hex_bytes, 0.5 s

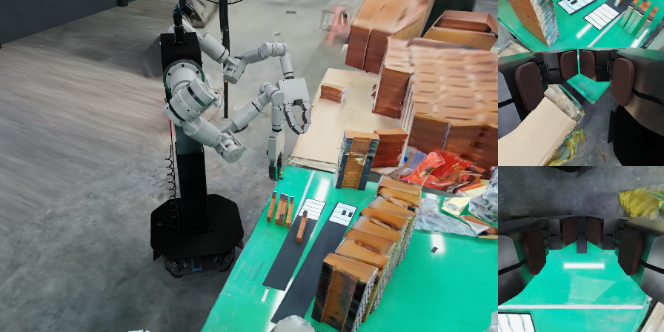R 134 1315 1813, 1 100 0, 37 0 93, 18. L 267 1115 1917, 22 75 -63, -92 -6 -39, 13. Base. Camera 1313, 0 56 83, 100 0 0

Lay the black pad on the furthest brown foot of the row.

7F37ED7AE808800800D17800800800800800800E18800800800
